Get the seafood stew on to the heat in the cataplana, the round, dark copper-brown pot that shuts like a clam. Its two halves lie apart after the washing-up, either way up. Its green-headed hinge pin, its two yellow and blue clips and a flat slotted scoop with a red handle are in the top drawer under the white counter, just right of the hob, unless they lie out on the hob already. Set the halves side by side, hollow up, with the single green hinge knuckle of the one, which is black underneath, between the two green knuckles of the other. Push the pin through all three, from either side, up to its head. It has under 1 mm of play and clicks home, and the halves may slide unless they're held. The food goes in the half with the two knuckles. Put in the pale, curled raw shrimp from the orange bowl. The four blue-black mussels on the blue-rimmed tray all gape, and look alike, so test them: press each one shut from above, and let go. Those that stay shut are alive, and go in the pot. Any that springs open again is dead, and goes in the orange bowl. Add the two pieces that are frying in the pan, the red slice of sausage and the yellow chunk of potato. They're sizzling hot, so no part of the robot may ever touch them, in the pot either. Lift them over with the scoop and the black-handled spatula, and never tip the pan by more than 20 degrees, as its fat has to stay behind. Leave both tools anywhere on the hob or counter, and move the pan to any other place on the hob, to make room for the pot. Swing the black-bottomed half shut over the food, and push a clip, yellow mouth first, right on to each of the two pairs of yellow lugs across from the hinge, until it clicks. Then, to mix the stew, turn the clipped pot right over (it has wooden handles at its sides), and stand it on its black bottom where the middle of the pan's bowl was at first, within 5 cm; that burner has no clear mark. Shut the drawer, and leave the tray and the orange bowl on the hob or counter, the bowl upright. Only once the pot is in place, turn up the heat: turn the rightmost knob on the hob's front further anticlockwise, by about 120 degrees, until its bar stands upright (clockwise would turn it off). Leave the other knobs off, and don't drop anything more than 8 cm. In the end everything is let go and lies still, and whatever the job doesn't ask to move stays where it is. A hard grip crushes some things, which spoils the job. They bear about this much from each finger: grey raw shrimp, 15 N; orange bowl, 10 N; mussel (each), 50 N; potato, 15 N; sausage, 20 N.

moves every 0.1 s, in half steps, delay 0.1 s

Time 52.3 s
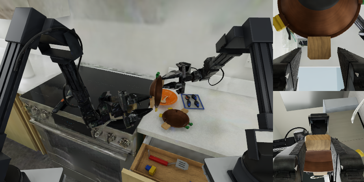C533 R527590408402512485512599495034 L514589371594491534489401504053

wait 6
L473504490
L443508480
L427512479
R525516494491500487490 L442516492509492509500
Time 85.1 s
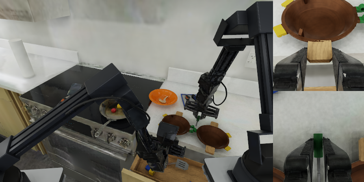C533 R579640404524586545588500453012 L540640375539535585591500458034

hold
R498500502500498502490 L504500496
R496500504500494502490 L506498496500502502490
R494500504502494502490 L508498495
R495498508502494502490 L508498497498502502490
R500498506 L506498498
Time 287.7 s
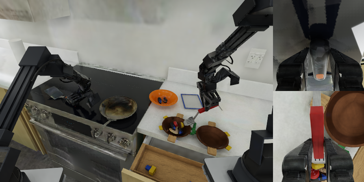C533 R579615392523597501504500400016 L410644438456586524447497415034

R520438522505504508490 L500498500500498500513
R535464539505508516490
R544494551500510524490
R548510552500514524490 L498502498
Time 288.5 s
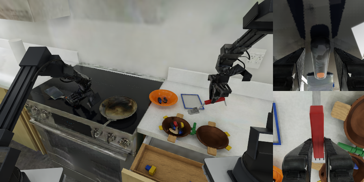C533 R592616405499600499497499400016 L410644439456587524447497415042

R539552543506504531490 L532456478500498498500
R535554541506504529490 L542434477
R526560532507504521490 L541434487511492493500
R519568521505504514490 L531450486513484489500
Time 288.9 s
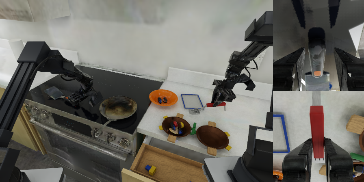C533 R598629411481598501496500400016 L416638434457587523451499413042

R511570519503502508490 L521466485513480485500
R507542515 L527468482513474481500
R509512511 L536466479516470479500
R507496509 L542466473516466477500
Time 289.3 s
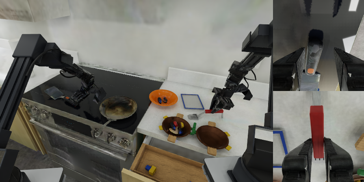C533 R598637412478598500496500400016 L420636430462590522466509407042

R507492509 L546466471518466477500
R508492507 L548468469516466477500
R508494507 L544470471516466477500
R506494504 L546470471514466477500
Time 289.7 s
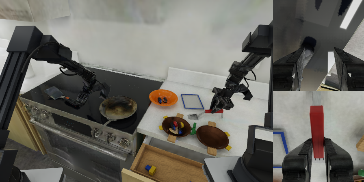C533 R598637413478598501496500400016 L428633425469593522489520403042

R506494504 L544472469514466477500
R504494504 L544468471514464477500
R500494504 L544470471512464477500
R500494502 L544470469512464477500
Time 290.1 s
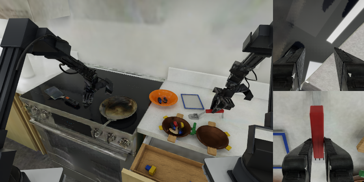C533 R599637413478598502495501400016 L436630419478595522519527405042

R500494502 L544472469512464477500
R498496502 L544472469512464477500
R500496502 L544474467510464477500
R498496502 L542474467508464476500
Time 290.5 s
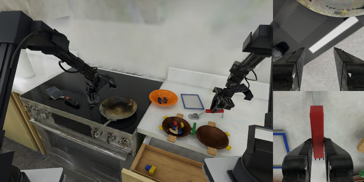C533 R599637413478598502495501400016 L442628414484596523541528413042

R500496502 L544476467508464476500
R498496502 L542476469508462476500
L542474469508462476500
L544474467506462478500
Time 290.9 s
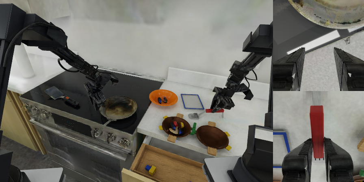C533 R599636413478598502495501400016 L451625408493597524567522429042

L542476467506462478500
L543476465506462478500
L545476465504462476500
L540478469504466478500
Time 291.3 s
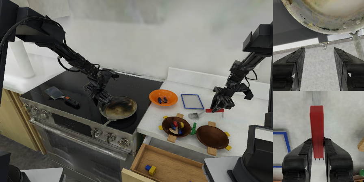C533 R599636413478598502495501400016 L457623403499597524583515446042

L534480472503470482500
L528484476503476486500
L517488485503486490500
L513488487501490492500
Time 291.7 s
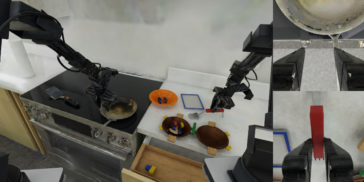C533 R599636413478598502495501400016 L462621399504597525592507461042

L513488487501490492500
L513488487501488492500
L515490487501488492500
L515488487503488492500
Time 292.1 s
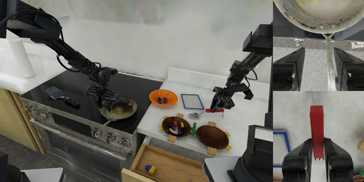C533 R599636413478598502495501400016 L464620397506597525595503467042

L515490487503488492500
L511490491502494494500
L504492494
L500494494
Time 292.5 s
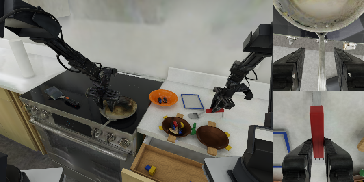C533 R599636413478598502495501400016 L466620396507596525596500472042

L500494496
L498494498
L500494496
L500494498
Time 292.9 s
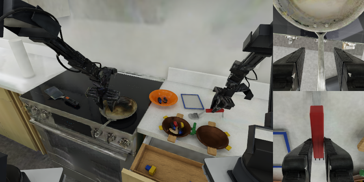C533 R599636413478598502495501400016 L466619396508596526596500473042

hold
hold
hold
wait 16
R500500498500500500516 L495526486
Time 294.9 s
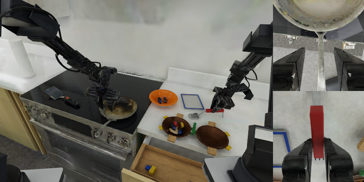C533 R599636413478598502495501400016 L466619396508596526596500472042

R500500498500500500516 L492552471
R502500500500500500513 L488568465500498502500
L495584480
L504594494
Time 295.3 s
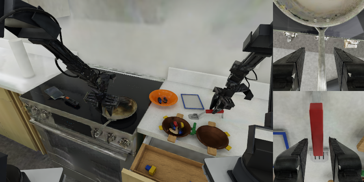C533 R599636413478598502495501400030 L465627392508596528596500473042

L508596505496502500500
L507564509
L503534508
R506472494 L500516506
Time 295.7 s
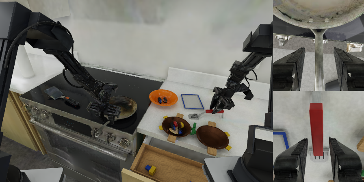C533 R599636413478598502495501400030 L466637393508596527596500472042

R515444487502498500500 L498514502
R517440483 L498512502
R518462475506484504500 L498512502
R512484467507470509500 L498510500
